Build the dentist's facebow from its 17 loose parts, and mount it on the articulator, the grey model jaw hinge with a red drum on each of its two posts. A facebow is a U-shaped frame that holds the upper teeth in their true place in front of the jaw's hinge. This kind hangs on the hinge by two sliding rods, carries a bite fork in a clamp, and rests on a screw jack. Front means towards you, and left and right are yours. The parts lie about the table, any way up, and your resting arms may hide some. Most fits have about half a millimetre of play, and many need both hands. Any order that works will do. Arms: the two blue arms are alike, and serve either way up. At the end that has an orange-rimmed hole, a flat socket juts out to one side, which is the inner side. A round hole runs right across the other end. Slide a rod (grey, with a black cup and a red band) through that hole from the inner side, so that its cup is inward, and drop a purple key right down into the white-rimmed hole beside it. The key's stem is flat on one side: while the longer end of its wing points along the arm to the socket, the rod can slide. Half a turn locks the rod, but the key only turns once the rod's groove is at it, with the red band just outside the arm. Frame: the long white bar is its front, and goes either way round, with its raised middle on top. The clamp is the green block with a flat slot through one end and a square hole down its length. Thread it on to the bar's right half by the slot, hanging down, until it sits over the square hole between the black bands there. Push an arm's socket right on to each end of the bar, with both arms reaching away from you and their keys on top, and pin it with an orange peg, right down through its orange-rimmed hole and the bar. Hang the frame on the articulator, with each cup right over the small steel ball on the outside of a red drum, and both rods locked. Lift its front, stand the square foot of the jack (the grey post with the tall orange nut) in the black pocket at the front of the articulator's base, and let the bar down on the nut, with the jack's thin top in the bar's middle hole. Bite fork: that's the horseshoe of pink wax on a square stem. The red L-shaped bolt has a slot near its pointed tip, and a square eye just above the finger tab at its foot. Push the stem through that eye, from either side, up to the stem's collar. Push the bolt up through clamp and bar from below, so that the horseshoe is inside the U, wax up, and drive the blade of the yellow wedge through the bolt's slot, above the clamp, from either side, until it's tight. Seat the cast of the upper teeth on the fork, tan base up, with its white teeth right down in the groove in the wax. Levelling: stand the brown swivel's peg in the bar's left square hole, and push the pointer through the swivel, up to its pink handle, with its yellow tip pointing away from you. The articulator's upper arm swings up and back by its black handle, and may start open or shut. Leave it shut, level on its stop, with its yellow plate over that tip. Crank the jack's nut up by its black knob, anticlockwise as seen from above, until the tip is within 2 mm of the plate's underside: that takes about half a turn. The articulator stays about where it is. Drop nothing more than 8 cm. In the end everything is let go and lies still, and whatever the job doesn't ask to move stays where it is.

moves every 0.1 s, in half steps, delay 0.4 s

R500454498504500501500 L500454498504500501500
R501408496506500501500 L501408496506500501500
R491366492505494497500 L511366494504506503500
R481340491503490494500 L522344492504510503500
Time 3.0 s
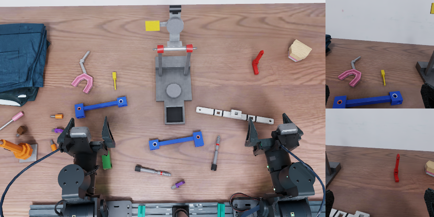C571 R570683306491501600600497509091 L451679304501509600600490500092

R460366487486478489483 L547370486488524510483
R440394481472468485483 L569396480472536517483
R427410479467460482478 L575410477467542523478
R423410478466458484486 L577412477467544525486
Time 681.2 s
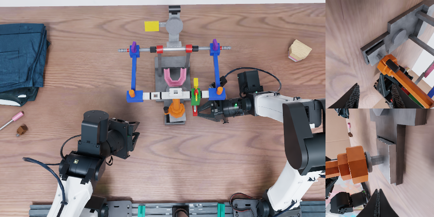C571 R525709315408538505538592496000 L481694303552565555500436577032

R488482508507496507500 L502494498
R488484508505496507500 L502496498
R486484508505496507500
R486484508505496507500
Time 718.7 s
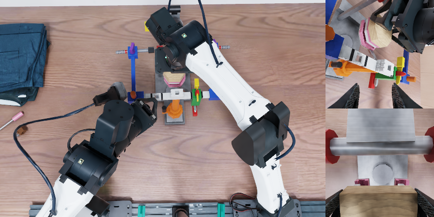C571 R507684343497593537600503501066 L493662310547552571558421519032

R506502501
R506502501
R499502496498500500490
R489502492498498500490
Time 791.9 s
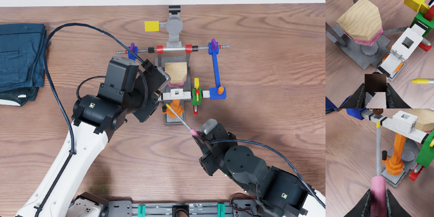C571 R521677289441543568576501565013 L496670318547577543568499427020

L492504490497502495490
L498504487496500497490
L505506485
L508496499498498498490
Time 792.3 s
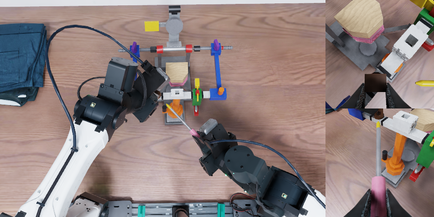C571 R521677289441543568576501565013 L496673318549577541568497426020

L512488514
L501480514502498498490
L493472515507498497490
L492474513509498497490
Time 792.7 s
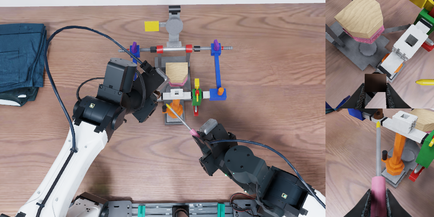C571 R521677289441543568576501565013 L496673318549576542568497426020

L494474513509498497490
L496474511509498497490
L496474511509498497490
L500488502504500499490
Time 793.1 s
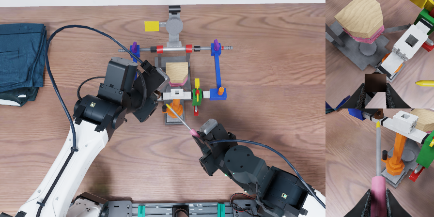C571 R521677289441543568576501565013 L496673318549577542568497427020

L501504494500502500490
L501504496
L501502496
L501502496
L501502496
L501502496
L501502496
L501502496
L501502496
L501502496
L501502496
L501502496
L501502496
L501502496
R502524511504500501490 L501502496
R506548521508500501490 L501502496
R500536524506498501490 L501502496
R493516519502498498490 L501502496
R485496516 L501502496
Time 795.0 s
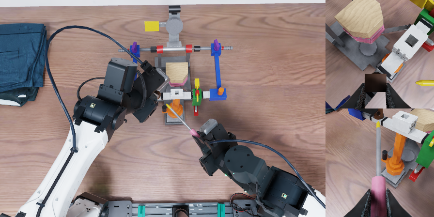C571 R520676290440541569576501565013 L496673318549577542568497427020

R486494512 L501502496
R490490512 L501502496
R490484510 L501502496
R492482511 L501502496
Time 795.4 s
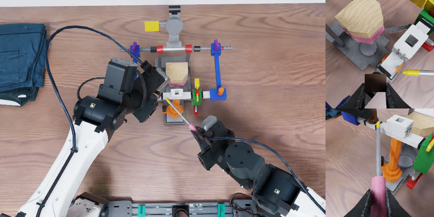C571 R520680294440538570576501565013 L496673318549577542568497427020

R492484509 L501502496
R495484507 L501502496
R495484507 L501502496
R497484508 L501502496
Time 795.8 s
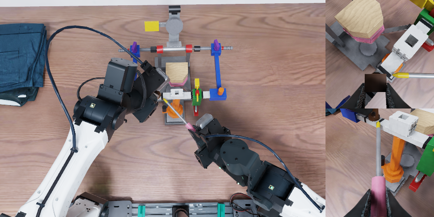C571 R519681295440540570576500565013 L496673318549577542568497427020

R497486506 L501502496
R494488501504496501490 L501502496
R491490494502494500490 L501502496
R491490494502494500490 L501502496
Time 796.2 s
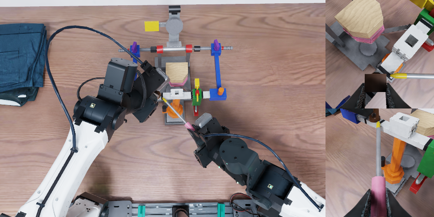C571 R518681295440540570576500565013 L496673318549577542568497427020

R492490497 L501502496
R494490499 L501502496
R494490499 L501502496
R494490499 L501502496
R494490499 L501502496
R494490499 L501502496
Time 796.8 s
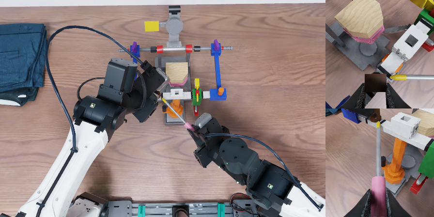C571 R518681295440540569575500566013 L496673318549577542568497427020

R494490499 L501502496
R496492499 L501502496
R496496499 L501502496
L501502496
L501502496
L501502496
L501502496
R503508496 L501502496
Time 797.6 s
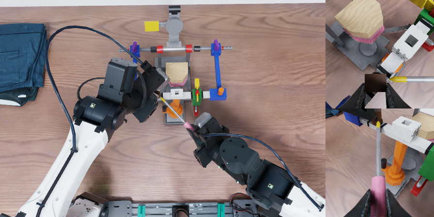C571 R517680295439539569575500567013 L496673318549577542568497427020

R505522493 L501502496
R505526493 L501502496
R505534493497498495490 L501502496
R504520501496500497490 L501502496
R502498511500504502490 L501502496
R502496513 L501502496
R500494512 L501502496
R500494512 L501502496
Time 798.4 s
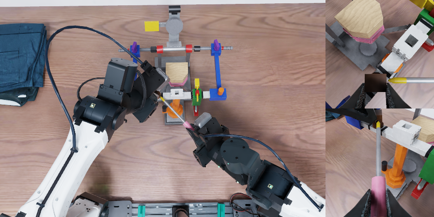C571 R517680295438537569574500567013 L496673318549577542568497427020

R500496512 L501502496
R499496514
R498496514 L501502496
R499496514 L501502496
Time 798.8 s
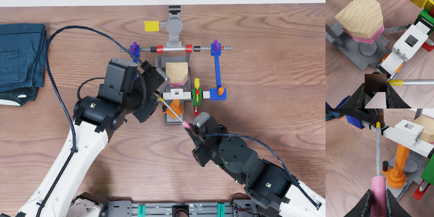C571 R516680296438538569574500567013 L496673318549577542568497427020

R500496512 L501502496
R500496510 L501502496
R503496509 L501502496
R502498502500500500490 L501502496
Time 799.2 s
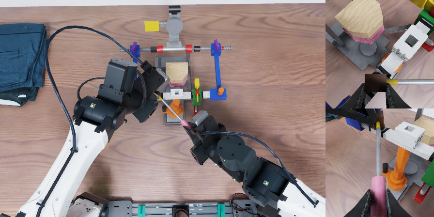C571 R515680297438538569574500567013 L496673318549577542568497427020

R497500495500498500490 L501502496
R498500498 L501502496
hold
L501502496
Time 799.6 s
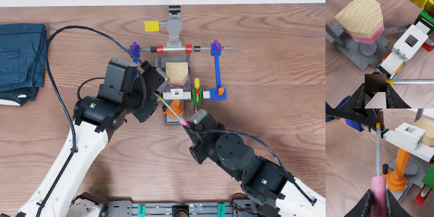C571 R515680297438538569574500567013 L496673318549577542568497427020

L501502496
L501502496
L501502496
L501502496
L501502496
L501502496
L501502496
L501502496
L501502496
L501502496
R503516505500500498490 L501502496
R510532512500504498490 L501502496
R501514518502504502490 L501502496
R494492521504504503490 L501502496
R489492525 L501502496
R489490528502506502490 L503502496
R486484532502506502490 L505502495
R483484536502506502490 L507502493497504495490
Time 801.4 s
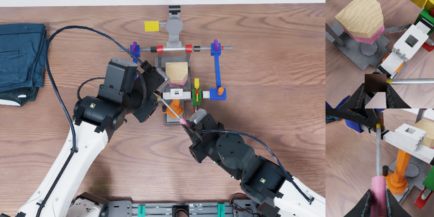C571 R514681298437536569574500568013 L495673318548577543568498427020

R483484538504506503490 L512502490495506495490
R483486538503506505490 L515502486495508493490
R483486536502508502490 L519502483493510493490
R485484536502508502490 L524504480492512490490
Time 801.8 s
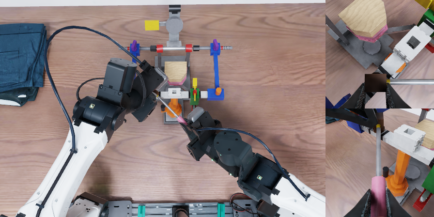C571 R512680300436536568573500568013 L494673319545577545570501429020

R488484532502508502490 L529504477492514490490
R491486529501508504490 L531504473490516488490
R495486528501508504490 L534504471490516488490
R495486526501510504490 L536504472490518488490
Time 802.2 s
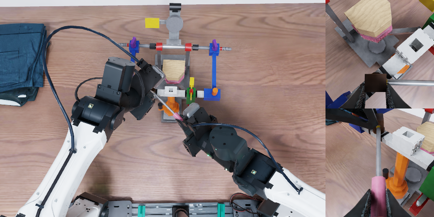C571 R510680302436536568573500569013 L492673321542577548573504431020

R493490519502508502490 L536504472490518488490
R488492512500506502490 L536504472490518488490
R488492512 L536504472490518488490
R491492515500506502490 L536504472490518488490
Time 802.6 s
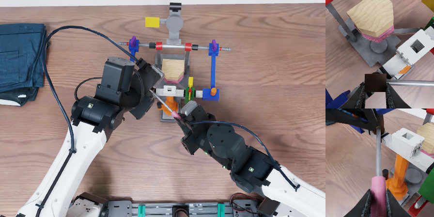C571 R509680303435536567572500569013 L491673321541577549573504432020

R491492515500506502490 L536504472490518488490
R491490515502506502490 L536504472488518488490
R491490515502506502490 L536504472488518488490
R493492515500506502490 L536504472490518486490
R491492515500506502490 L536502472490518486490
R491492515502506502490 L536504472488518488490
R493492515502506502490 L536504472488518488490
R493492515500506502490 L536504472490518486490
R493492515500506502490 L536504472490518486490
R493492515502506502490 L536504472488518488490
R493492515502506502490 L536504472488518488490
R499494514500508502490 L536512472486518487490
R504494513499510504490 L536520472482518489490
R508510499498506500490 L524520482485512491490
R514526488497502495490 L509516494489506494490
R515528486 L505508493493504495490
R515528486496500497490 L501500496497502495490
R510526488 L494500497498498498490
R510526490495500495490 L490500500
R508526489495500495490 L490500500
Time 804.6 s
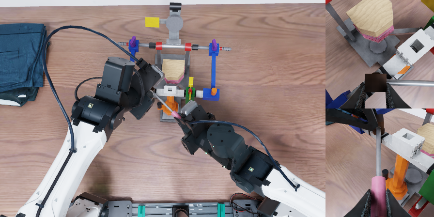C571 R510680303436536568572500569013 L492673321542577548572503431020

R508526489 L490500500
R508526489495500495490 L492500499
R508526489495500495490 L492500499
R503514494496500497490 L499500496498498500490
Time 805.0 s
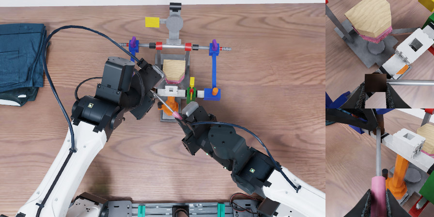C571 R510680303436535568573499569013 L492673321543577548571503430020

R496504499498500500490 L505500493498500500490
R496504499 L501500494
R496504499 L501500494
R496504499 L501500494
R496504499 L501500494
R496504499 L501500494
R496504499 L501500496
R496504499 L501500496
R496504499 L501500496
R498504500 L501500496
R498504498 L501500494
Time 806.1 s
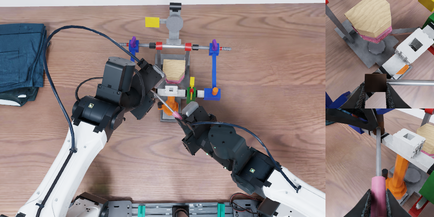C571 R510680303436535568573499569013 L492673321542577548572504430020

R498504498 L501500494
R498504498 L501500494
R498504498 L501500494
R498504498 L501500496
R498504498 L500500498500500500490
R498504498 L500498498500500500517
L500500498500500500517
R500504498 L500498500500500500512
R500504498 L502494500
R500504498 L502494500
R500504498 L502494500
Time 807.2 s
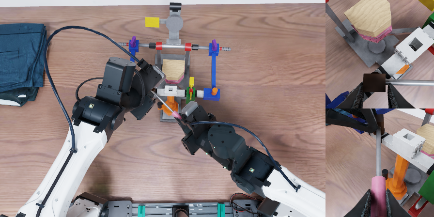C571 R510680303436536568573499569013 L492674321541577548572504431035

R500504498 L502494500
R500504498 L502494500
R500504498 L502494500
R500504498 L502494500
R500504498 L502494500
R500504498 L502494500
L502494502
L502494502
L502494502
L502494502
L502494500
L502494500
L502494502
L492466497503500494500
L481436491505500493500
R502504500 L477420490508496489500
L476404496513490484500
L474412495505480474500
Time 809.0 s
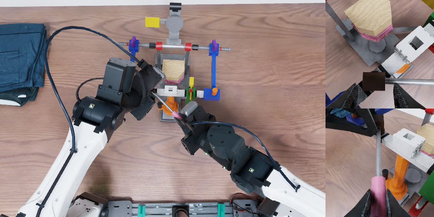C571 R509680303436536568573500569013 L492674320541579546572503431035

L472424495496470467500
L474434499487462459500
L475436502482456454500
L477438506479452449500
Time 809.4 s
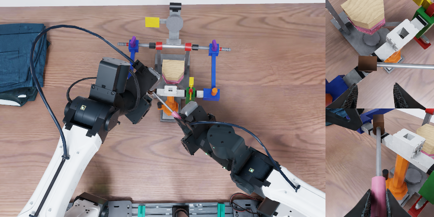C571 R509680303436536568573500569013 L489668315543579543574496432035

L479442506479452447500
L478452510475450449500
L480460511471450448500
L480474509466450449500
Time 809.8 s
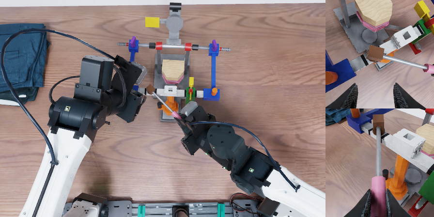C571 R509680303436536568573500569013 L485663314549577542583474451035

L479488506462450451500
L478488508464450451500
L479488513466450449500
L480484511468450450500
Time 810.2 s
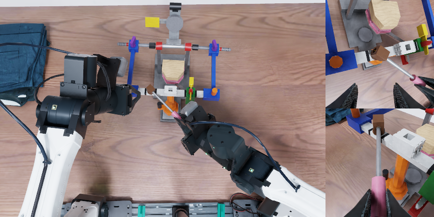C571 R509680303436536568573500569013 L482661315556572542583448480035

L480478509470450450500
L480478509470450450500
L478480508470450450500
L480484509470450450500
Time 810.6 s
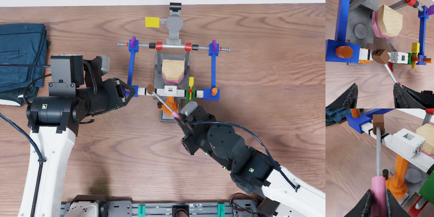C571 R509680303436536568573500569013 L479660317561566543569429511035

L480488511470450452500
L484492509473458457500
L486494510478464464500
L489492506488476476500
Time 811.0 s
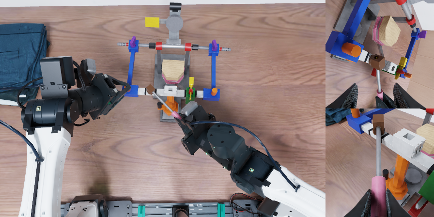C571 R509680303436536568573500569013 L476660319565560548545420539035

L489488502494484487500
L491486503503492496500
L493486503508496503500
L493486503509496504500
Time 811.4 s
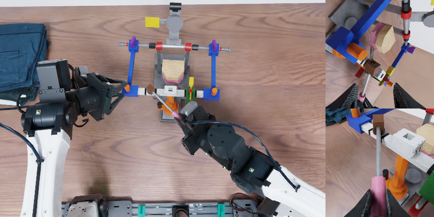C571 R509680303436536568572500569013 L475662320566555551522421557035

L489486502509496504500
L489486504509496504500
L489488504509496504500
L489488504509496504500
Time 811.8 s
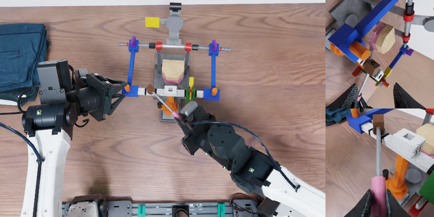C571 R509680303436536568572500569013 L475662320566555551519422560035

L489488504509496504500
L489488504509496504500
L489488504509496504500
L489490502508496503500
L491496503506498503500
L494500501
L495500503
L495500503
L495498503
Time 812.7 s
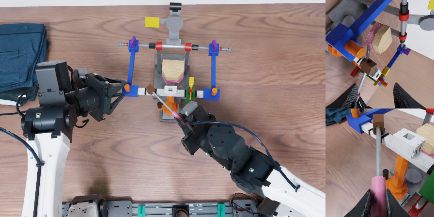C571 R509680303436536568572500569013 L475660320566554553520420557035

L495498503
L495498503
L496500501
L496500501
L496498501
L495498503
L495498503
R501498504510504492490 L495498503
R502494511521508484490 L495498503
R504488511501506506490 L495498503
R504480511480502531490 L495498503
R503488509494504509490 L496498501
